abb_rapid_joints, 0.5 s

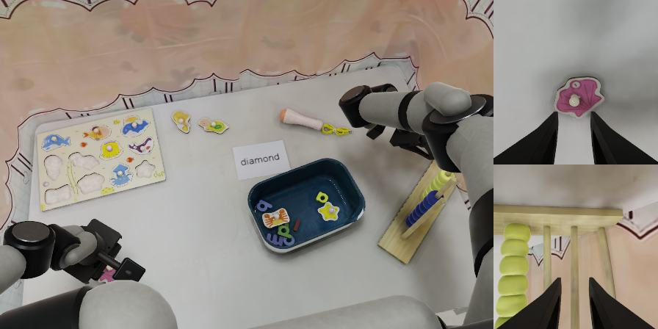R joints -60 20 -99 -44 -6 71 -80, 363 -422 87, -52 -56 -65, 72 -70 3, 24. L joints -45 81 -78 -113 -36 -7 -47, 289 292 54, -1 -1 -100, -74 68 0, 28. Camera 19 69 871, 45 -11 -88, -23 -97 0
T_ROB_R: MoveAbsJ [-59.8,19.8,-99.4,-43.7,-5.6,70.7,-80.0], vmax, fine, tool0;
T_ROB_R: g_MoveTo 24.0;
T_ROB_L: MoveAbsJ [-44.5,80.6,-77.8,-112.7,-36.2,-7.3,-47.0], vmax, fine, tool0;
T_ROB_L: g_MoveTo 27.8;

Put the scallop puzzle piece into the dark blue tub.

T_ROB_R: g_MoveTo 24.9;
T_ROB_L: MoveAbsJ [-44.6,80.7,-77.6,-112.7,-36.3,-6.5,-46.9], vmax, fine, tool0;
T_ROB_L: g_MoveTo 27.9;
